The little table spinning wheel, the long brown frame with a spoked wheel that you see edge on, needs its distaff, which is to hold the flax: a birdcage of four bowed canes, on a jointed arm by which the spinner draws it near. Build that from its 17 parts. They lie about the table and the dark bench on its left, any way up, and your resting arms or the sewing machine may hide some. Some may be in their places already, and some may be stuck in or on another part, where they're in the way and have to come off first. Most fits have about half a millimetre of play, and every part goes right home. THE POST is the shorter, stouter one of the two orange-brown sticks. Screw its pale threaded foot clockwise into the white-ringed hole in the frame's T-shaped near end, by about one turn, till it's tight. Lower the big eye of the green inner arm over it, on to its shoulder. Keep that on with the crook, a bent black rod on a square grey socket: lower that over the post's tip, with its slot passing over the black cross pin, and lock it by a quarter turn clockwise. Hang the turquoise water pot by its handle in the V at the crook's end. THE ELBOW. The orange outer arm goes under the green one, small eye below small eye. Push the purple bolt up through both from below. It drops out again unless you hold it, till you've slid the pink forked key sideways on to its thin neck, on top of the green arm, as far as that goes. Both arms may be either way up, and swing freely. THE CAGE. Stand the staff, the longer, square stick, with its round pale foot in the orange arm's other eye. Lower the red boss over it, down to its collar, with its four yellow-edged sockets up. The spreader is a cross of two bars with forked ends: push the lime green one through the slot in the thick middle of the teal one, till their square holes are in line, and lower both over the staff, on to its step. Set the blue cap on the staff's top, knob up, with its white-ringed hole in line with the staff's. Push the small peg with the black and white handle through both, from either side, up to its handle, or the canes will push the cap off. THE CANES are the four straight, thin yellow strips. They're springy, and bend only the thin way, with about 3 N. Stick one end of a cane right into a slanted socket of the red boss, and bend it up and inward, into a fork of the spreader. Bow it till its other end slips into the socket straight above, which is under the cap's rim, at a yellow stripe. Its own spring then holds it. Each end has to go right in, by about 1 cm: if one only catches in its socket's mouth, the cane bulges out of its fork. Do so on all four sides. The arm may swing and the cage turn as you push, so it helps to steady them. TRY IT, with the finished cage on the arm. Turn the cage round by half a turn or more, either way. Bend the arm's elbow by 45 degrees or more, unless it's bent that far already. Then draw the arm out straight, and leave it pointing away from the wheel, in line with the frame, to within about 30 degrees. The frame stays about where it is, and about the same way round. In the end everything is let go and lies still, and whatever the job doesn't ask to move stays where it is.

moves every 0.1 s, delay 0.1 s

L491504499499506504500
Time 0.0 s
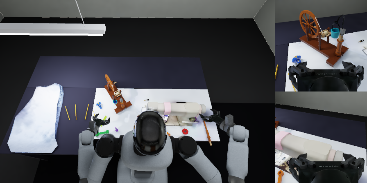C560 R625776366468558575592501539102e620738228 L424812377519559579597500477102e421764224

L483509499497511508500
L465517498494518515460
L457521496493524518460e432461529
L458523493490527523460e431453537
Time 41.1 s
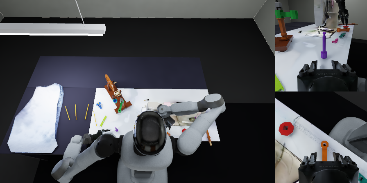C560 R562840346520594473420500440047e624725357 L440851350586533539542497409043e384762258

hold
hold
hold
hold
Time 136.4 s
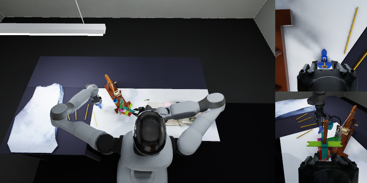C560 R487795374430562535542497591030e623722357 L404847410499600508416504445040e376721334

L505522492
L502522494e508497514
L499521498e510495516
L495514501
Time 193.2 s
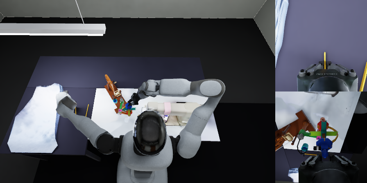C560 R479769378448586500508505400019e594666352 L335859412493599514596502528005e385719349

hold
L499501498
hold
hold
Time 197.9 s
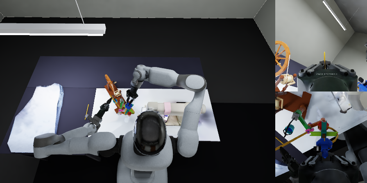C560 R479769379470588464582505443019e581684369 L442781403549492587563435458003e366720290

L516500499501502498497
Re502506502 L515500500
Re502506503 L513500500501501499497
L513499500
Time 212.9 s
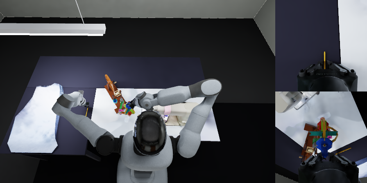C560 R480768378458585532440501420019e596677360 L367859413498599515600502500012e385707346

L500502501500500500487e506499507
L499500500500500500493
hold
hold
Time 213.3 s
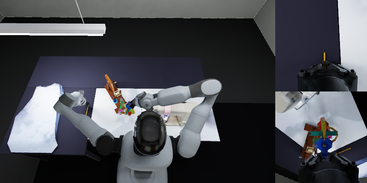C560 R480768378458585532440501420019e596677360 L368859413498599515600502500003e386707348

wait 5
R500500499500494500490 L500491499501500500497
R500500499500488500490 L500481498503499500497
R501500501500480499490 L502470494505497500497
R501500501501474499490 L505465490506496500497
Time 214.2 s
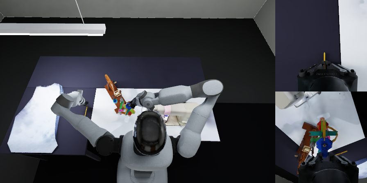C560 R480768378454585527452501412019e599680360 L366853413497598519600503503003e384704343

R501500502501468499490 L509467486511493499497
R501500501500463499490e512519503 L511472483514491499497
R501500503500461498490e497500502 L513478477514491498497e483485447
R504500504501456497490 L514476481515491498498e493480459
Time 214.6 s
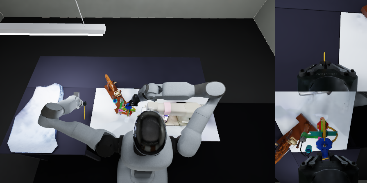C560 R480768377447585505496503400019e605688362 L366840409492594534599503515003e376695323

R505501504502454497490 L512474479517489498498
R507502505502453496490e465489513 L512472476518488498497
R507502507502459496490e464495516 L512470475519487499498
R503500510502470497490 L512469476519487499498
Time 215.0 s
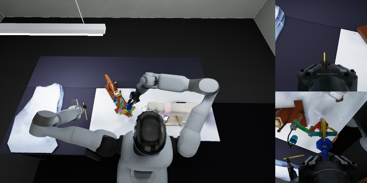C560 R480768377456586476554504416019e597686364 L367827403485581557595496531003e376686310

R499500505501478499490 L513470475519487498498
R498500504501481499490 L511469476520486498498
R498500503501486500490 L512472478519488498497
R498500502500491500490 L514474481518490498497e485523458
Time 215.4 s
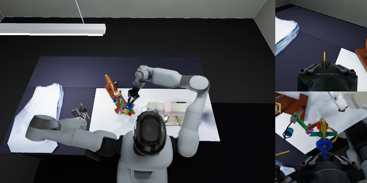C560 R481768379468588464580504440019e586686369 L370810394470558576586482548003e376683300

R499500501500496500490 L513481486513494498497e482532442
L514485493511497497497
L511486495509498499497
L510487494509499499497
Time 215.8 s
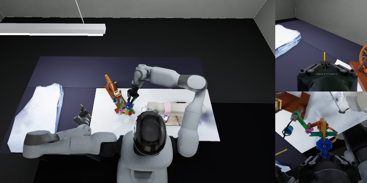C560 R481768379470588463582504443019e584687370 L373804390467546582584474549003e373692284

L514485495511501499497e498533452
L515484495512502499497e502537449
L519482494514503499497
L521479494515504500497
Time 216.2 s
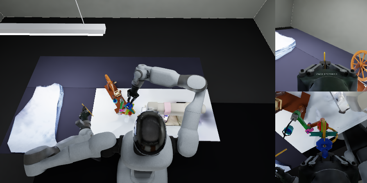C560 R480768379470588463582504443019e584687370 L380795389470530591586467540003e375708263

L527473493520506499497
L533467493524508499497e536569429
L539468492524510498497e543570438
L547468494524514497497
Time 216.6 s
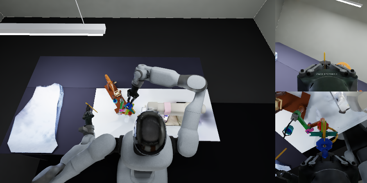C560 R480768379470588463582504443019e584687370 L395782387482499598589458516003e383727243

L555481499515521494497
L558495503505525492497e499511504
L561504509497527492497e493507511
L557506513494526492497
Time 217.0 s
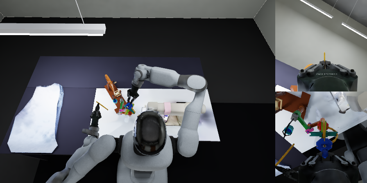C560 R480768379470588463582504443019e584687370 L420778389515489598583447481003e387739240

L552504516495522493497
L546504516496518494497e485516529
L540505514497515495497e489519527
L534503515498512495497
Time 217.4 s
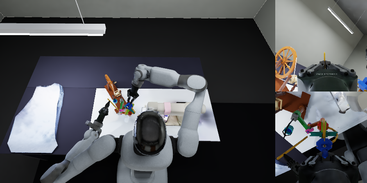C560 R480768379470588463582504443019e584687370 L441780397541492591569438463003e380743251

L530503514499510496497
L527503513499509496497
L520503510499506497497
L514502508500505498497
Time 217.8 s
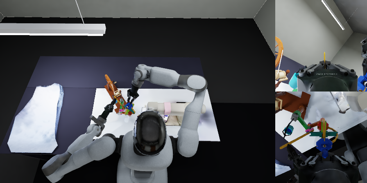C560 R480768379470588463582504443019e584687370 L452781402552490585561434456003e376748262

L507502504
L501501502
hold
hold
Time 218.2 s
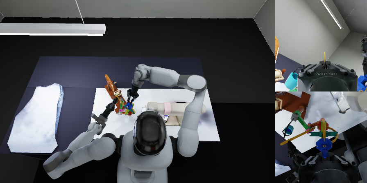C560 R480768379470588463582504443019e584687370 L454782404553490584559433454003e375749265

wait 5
L500501498499498500497
L500503497498496499497
L502502496498495498497
L502502495497496498497
L502502495497496499497
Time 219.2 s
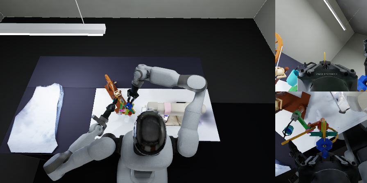C560 R480768379470588463582504443019e584687370 L454783403549492587560431460003e376749263

L502501496498496499497
L504502495
L506505494e507510492
L506506496e508512492
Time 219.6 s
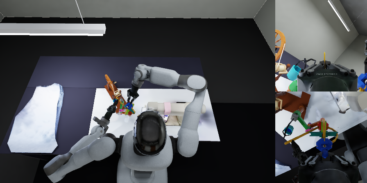C560 R480768379470588463582504443019e584687370 L454785401545494589561430464003e377750261

L506508496
L505503496504500506497
L505498496509499512497
L506495495513500516497e509510490
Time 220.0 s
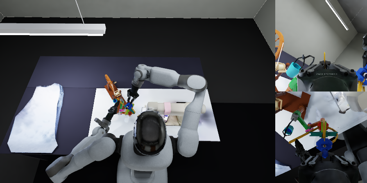C560 R480768379470588463582504443019e584687370 L457786399546492589565435461003e380753259

L509494494514500519497e512513486
L507495495515499520497
L509493493516500520497
L509496493515500520497e515513485
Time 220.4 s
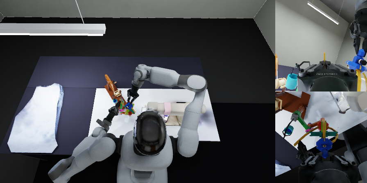C560 R480768379470588463582504443019e584687370 L460782397549488586580466450003e383757255

L509497493515500520497e519517481
L508498494515500520497
L508498495515500520497
L508499494515500520497e517514487
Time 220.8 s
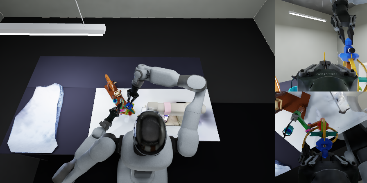C560 R480768379470588463582504443019e584687370 L465780393554485583584508446003e389762250

L508500494516500520497e520516485
L507502495515500519497
L505503496515499518497
L503503497512499515497
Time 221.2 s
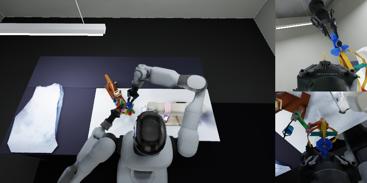C560 R480768379470588463582504443019e584687370 L469780390559484579577539450003e395766246

L501503499508499511497
L500502500504500506497
hold
hold
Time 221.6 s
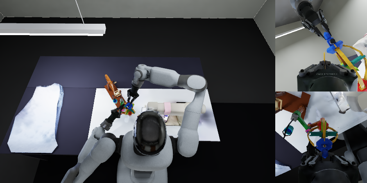C560 R480768379470588463582504443019e584687370 L470780390560484578572553455003e398769244

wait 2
L502504499505500506497
L503506498509501512497
L500506499510500512497
L500505500509500512497
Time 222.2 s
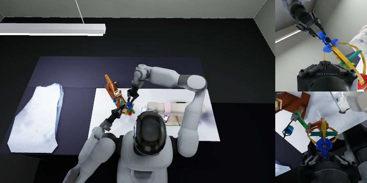C560 R480768379470588463582504443019e584687370 L472782388563485576564565460003e399770244

L500503500505500506497e493496504
L500499499e487491505
L504499497
L505498496
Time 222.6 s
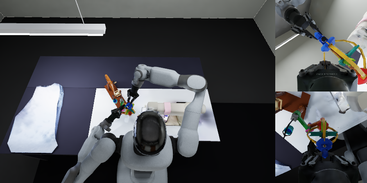C560 R480768379470588463582504443019e584687370 L472782388564485575559572464003e398770245

L506496496
L505496496e491490501
L504496497e488488504
L505497497
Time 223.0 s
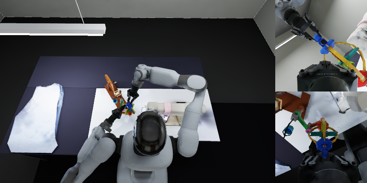C560 R480768379470588463582504443019e584687370 L473781387564485575559572464003e397768245

L504498498
L504497498
L503497498
L503497498
L503498498
L503498498
L502498499
L502498499
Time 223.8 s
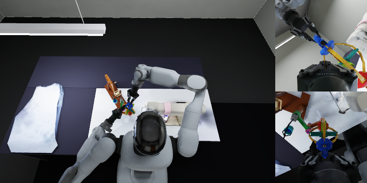C560 R481768379470588463582504443019e584687370 L474781387564485575559572464003e395766245

hold
hold
L500500500500500500514
L500500500500500500510
L500500500499500500507
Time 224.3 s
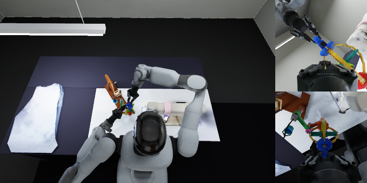C560 R480768379469588463582504443019e584687370 L475780386565485575559572464012e395766245

hold
hold
L498500501
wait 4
L494503494501499501500
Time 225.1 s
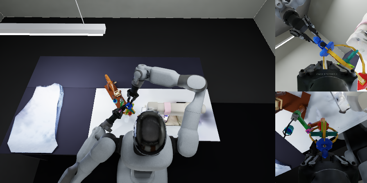C560 R480768379470588463582504443019e584687370 L475780387564486575559572463012e395765245

L488506488501499502500
L482511483501497503528e499479484
L478514480501496505528e499475483
L484525483503493510520
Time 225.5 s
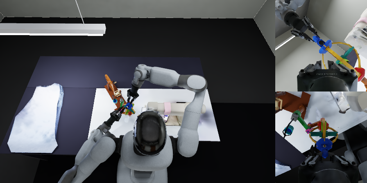C560 R480768379470588463582504443019e584687370 L470783381563487577557575466027e397762240

L489532490505489514506
L493535495505486515500e525505480
L495535496505486515500e520504486
L498539495506486517500
